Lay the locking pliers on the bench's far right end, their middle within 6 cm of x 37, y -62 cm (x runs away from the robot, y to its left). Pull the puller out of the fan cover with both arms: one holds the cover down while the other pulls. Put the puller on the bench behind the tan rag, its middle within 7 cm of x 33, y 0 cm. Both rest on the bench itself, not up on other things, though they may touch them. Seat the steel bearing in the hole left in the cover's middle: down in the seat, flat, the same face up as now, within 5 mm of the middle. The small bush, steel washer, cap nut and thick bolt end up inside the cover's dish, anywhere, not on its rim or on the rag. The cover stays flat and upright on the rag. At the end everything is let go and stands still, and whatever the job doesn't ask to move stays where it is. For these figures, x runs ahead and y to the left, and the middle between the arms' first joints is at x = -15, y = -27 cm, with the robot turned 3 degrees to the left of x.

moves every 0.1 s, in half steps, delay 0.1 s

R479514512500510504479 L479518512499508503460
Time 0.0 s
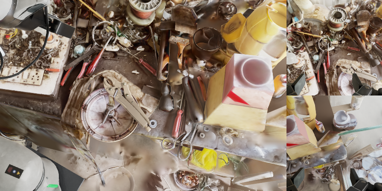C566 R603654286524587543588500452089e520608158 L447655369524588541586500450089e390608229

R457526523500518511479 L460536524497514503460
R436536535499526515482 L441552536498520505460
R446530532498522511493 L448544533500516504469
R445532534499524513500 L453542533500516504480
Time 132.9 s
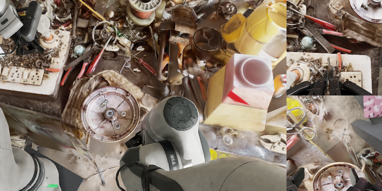C566 R501722316482597516418493443089e549581229 L414721389528596498490501401007e369594293

L562516450494492500493
L574520448496492500493
L556518457496494500493
L557520454494494500493
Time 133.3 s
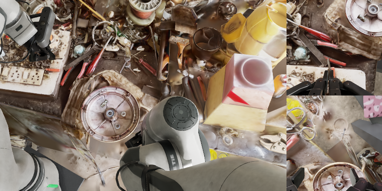C566 R501722316482597516418493444089e549581229 L424722383528596497492499400007e370593293

L564520454494494500493
L577522451494492500493
L563520458494494500493
L565522458494494500493
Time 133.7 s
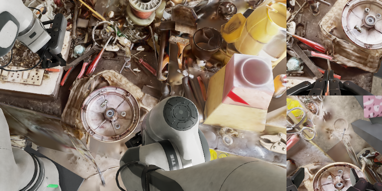C566 R501722316482597516418493444089e549581229 L433724378529596496494498400007e373591294

L567522457494494500493
L578522453494494500493
L560520460494494502493
L561522457493494503493
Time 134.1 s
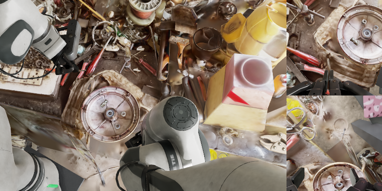C566 R501722316482597516418493444089e549581229 L444726373530595495496496400007e376590298

L563524457493494503493
L574526452492492501493
L555524459494494502493
L554528456494494502493
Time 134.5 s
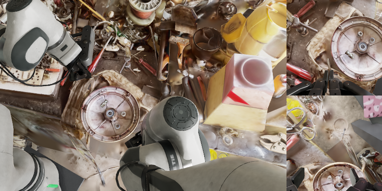C566 R501722316482597516418493444089e549581229 L455727368530595494498494400007e380588302

L555534453494494502493e550488536
L563538446494492502493
L545534457494494502493
L542538454495494504493
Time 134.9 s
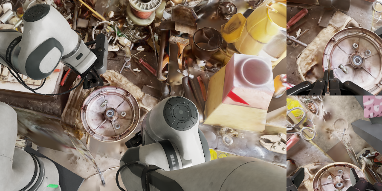C566 R501722316482597516418493444089e549581229 L465730362531595493500493400007e386587308

L539540457497494503493
L540540454497494503493
L535538457497494503493
L518530469497494503493
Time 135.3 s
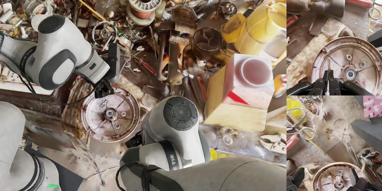C566 R501722316482597516418493444089e549581229 L473734356531595492501491400007e394587313

L501534485
L491536493
L486538497
L489534498
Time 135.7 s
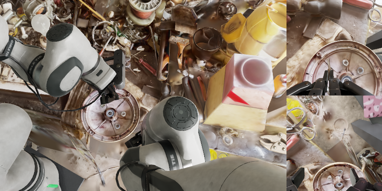C566 R501722316482597516418493444089e549581229 L476738353530595492503490401007e399587317

L489524500
L490522502
L489522504
L490524506
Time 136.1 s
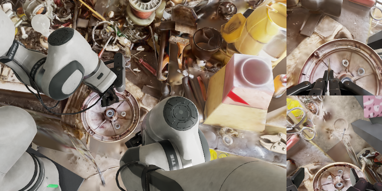C566 R501722316482597516418493444089e549581229 L476742353530595491504489401007e402588321

L490520506
L492516507
L492510507503502501514
L492508507503502501508
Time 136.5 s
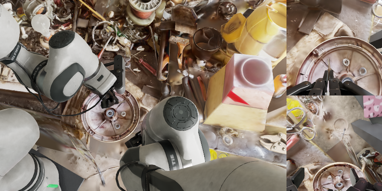C566 R501722316482597516418493444089e549581229 L476744352530595491504490401007e404589323

L492506507503502501508
L492504507
L490504508
L490504508
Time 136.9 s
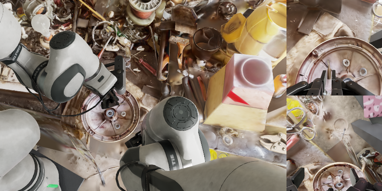C566 R501722316482597516418493444089e549581229 L476744352530595491504490401015e404589324

L490504508
L493502505
L497500503
hold
